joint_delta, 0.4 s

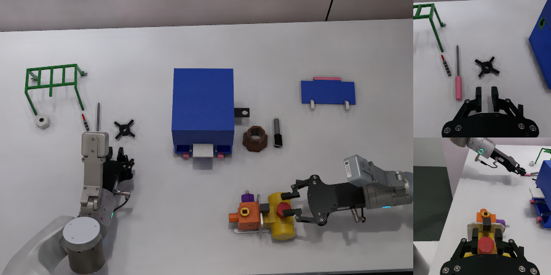R joints 78 54 -115 -65 82 -32 72, 435 -203 98, 3 97 -26, 100 -3 0, 24. L joints -39 39 62 -96 -72 19 45, 590 121 45, 87 -13 -47, -14 -99 2, 15. Camera 114 -25 1039, 45 -4 -89, -9 -100 0

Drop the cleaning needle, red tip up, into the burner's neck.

R515495472500515490498501 L473364456651484472682499
